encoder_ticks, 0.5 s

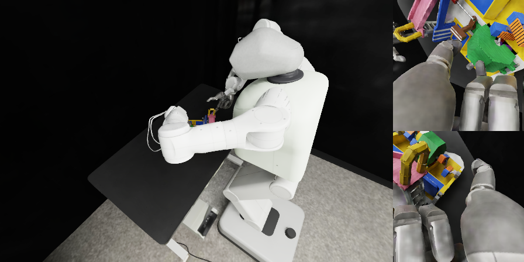R joints 130 -38 -84 107 73 8 -8, 387 -172 165, 41 89 -18, 36 2 93, 92, tips -62 -46 199, -62 -158 197, -24 -79 96, -4 -83 91, 16 -88 80. L joints 96 -40 -22 90 -48 8 -23, 436 52 155, -37 -46 -81, 89 9 -45, 37, tips -46 71 198, -45 117 198, -25 76 100, -5 79 94, 14 83 85. Camera -22 656 935, 36 -57 -74, -84 -54 0
3523,1620,1087,3266,2882,2134,1953,92,-62,-46,199,-62,-158,197,-24,-79,96,-4,-83,91,16,-88,80,3136,1595,1792,3076,1498,2141,1786,37,-46,71,198,-45,117,198,-25,76,100,-5,79,94,14,83,85

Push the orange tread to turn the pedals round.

3523,1620,1087,3266,2882,2134,1953,95,-62,-46,199,-62,-157,197,-24,-79,96,-4,-83,91,16,-88,80,3141,1594,1763,3054,1562,2114,1745,40,-46,72,198,-45,116,198,-25,76,100,-5,79,94,14,83,85
